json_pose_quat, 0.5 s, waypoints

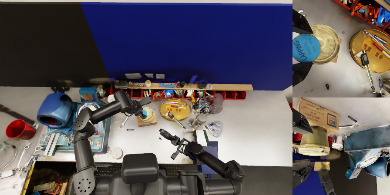R 365 -141 199, 56 81 -17, 10 14 99, 60. L 493 0 261, 15 -31 -94, -89 -45 1, 60. Camera 61 -39 1402, 45 2 -89, 2 -100 -1
{"right": {"position": [0.365, -0.141, 0.199], "rotation": [0.193, 0.230, 0.729, 0.615], "gripper": 0.060}, "left": {"position": [0.493, 0.000, 0.261], "rotation": [0.095, 0.837, -0.518, 0.149], "gripper": 0.060}}

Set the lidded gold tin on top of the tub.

{"right": {"rotation": [0.192, 0.226, 0.727, 0.620]}, "left": {"position": [0.516, -0.019, 0.249], "rotation": [0.093, 0.837, -0.519, 0.148], "gripper": 0.019}}
